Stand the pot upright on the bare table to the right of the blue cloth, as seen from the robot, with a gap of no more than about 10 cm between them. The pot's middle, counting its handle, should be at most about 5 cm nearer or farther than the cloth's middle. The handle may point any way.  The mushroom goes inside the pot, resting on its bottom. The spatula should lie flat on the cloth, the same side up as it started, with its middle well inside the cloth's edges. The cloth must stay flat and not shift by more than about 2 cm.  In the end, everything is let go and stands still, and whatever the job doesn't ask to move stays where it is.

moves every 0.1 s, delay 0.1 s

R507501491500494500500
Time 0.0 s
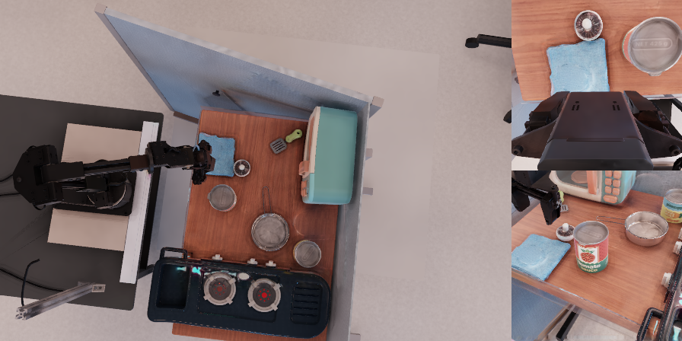C583 R474756286509599506518493598052

R511505483500487502500
R520506470499474502494
R526509462499463503493
R526510460499461504491
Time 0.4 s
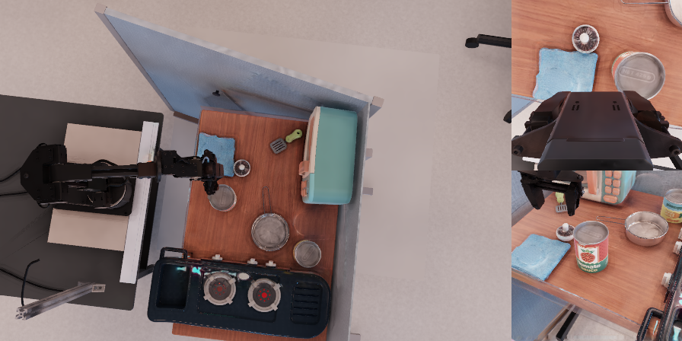C583 R482756276510599505477497597047

R523510463498461505494
R523511465497460504492
R523511465497459503495
R523520462497461503500
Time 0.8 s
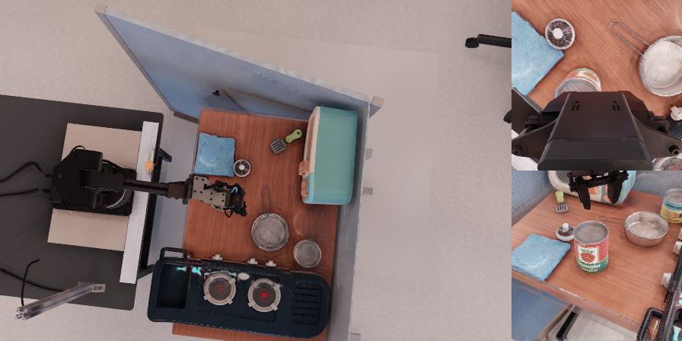C583 R494758261505600503424501565038

R525530459496463503500
R517539469497477503500
R510543480499489502500
R503533489500494502500
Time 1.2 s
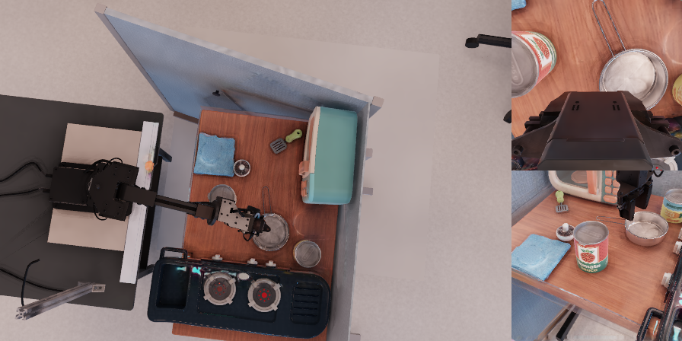C583 R503770249503600499405503531038

R500524493500497503500
R499512496
R498506498
R497504498
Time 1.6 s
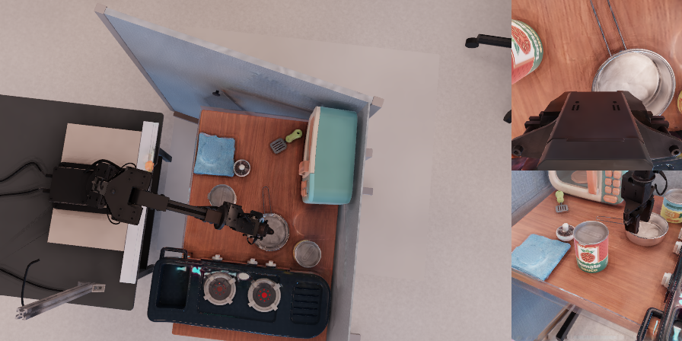C583 R504775248502600499404502529038

R498503498
R498503498
R497504498
R498503499
R498502499
hold
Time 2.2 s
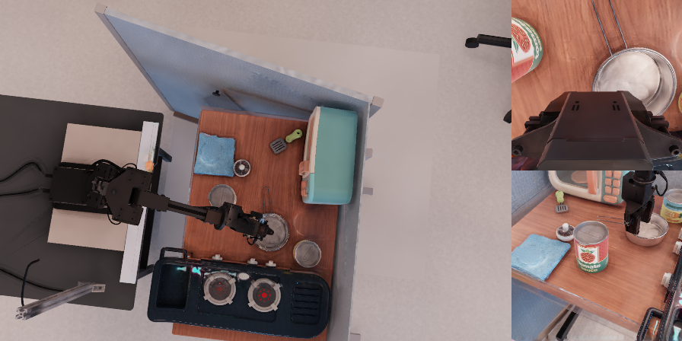C583 R503776248501600499404501529038

hold
hold
hold
R499509501
R498518501
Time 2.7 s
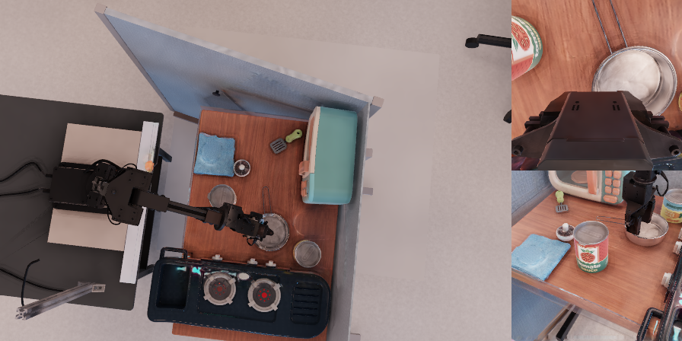C583 R504776247502600498404502529038

R497521501
R495522502
R496516501
R498510501
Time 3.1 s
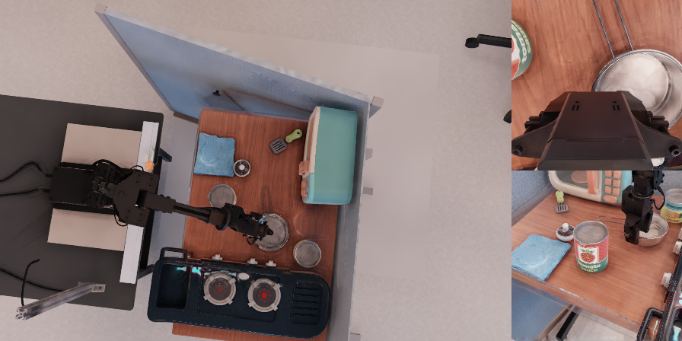C583 R503784247502600498404502529038

R499504501501501500463
R499501501501500500463
R499501501501500500477
R498501501500501500493
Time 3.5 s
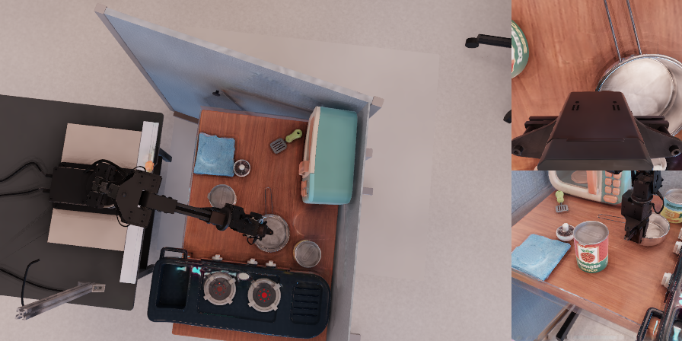C583 R504785247503600498404503527008

R498502502501501501493
R498502502501501501493
R498493500
R499485500
R499471501
R500460500
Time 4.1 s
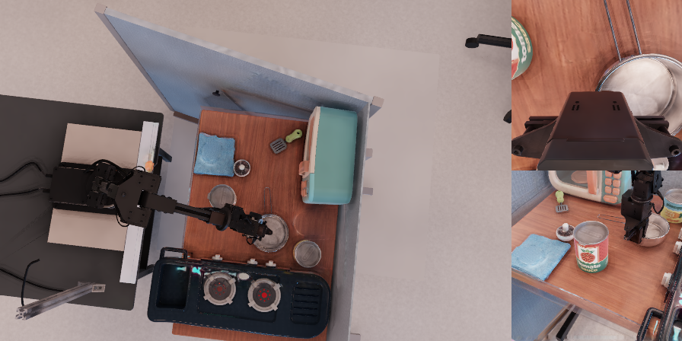C583 R501783248498600499404498527008

R504463500
R506470499499500496493
R504482499
R504490500
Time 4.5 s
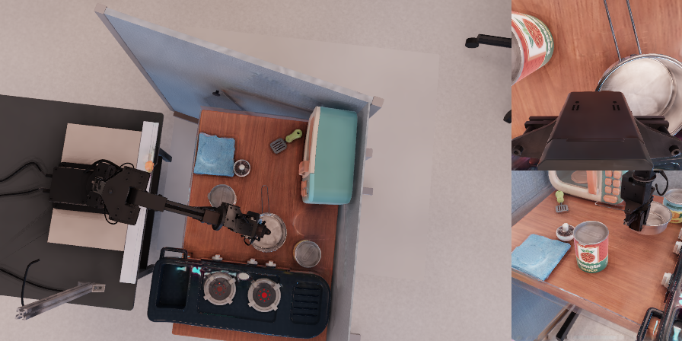C583 R501774248498600500404498528008

R503493500
R504493499
R504492499
R503493499
R503495500
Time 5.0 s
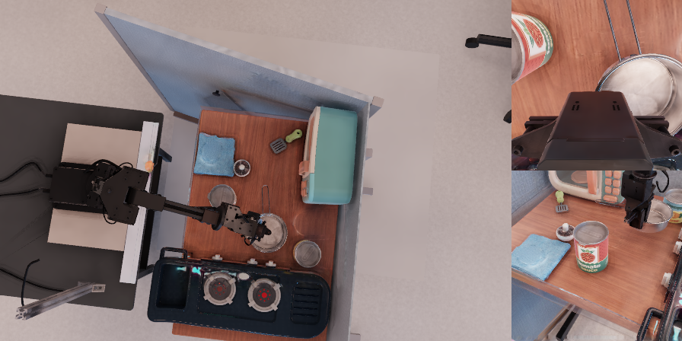C583 R502773248499600499404499528008

R502497500
hold
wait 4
R493491499
R486482499
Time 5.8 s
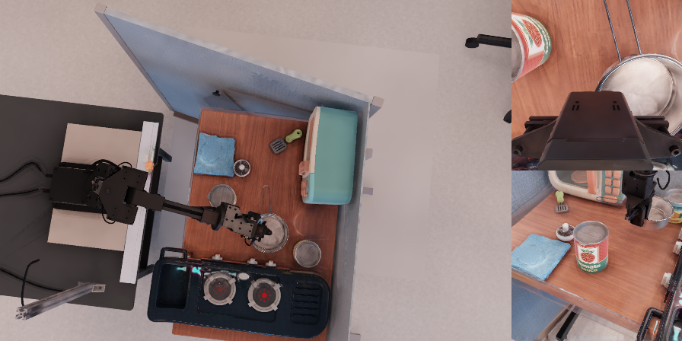C583 R502771248500600499404500528008

R471473497500498500493
R458471497500497501493
R448480497500496500493
R443491498500495499493
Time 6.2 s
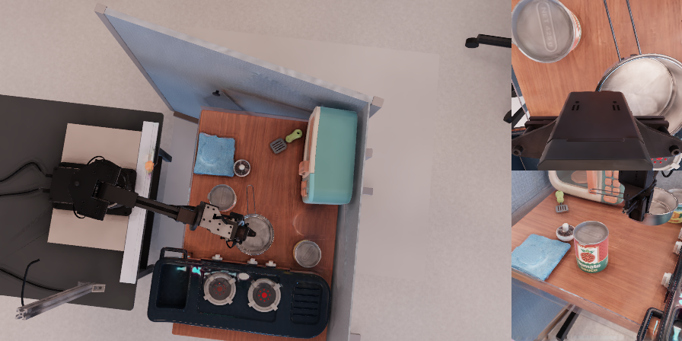C583 R487759247501600499403501524008

R440499500500495500493
R442501501499495500493
R451515502499497500493
R460529502500498499493
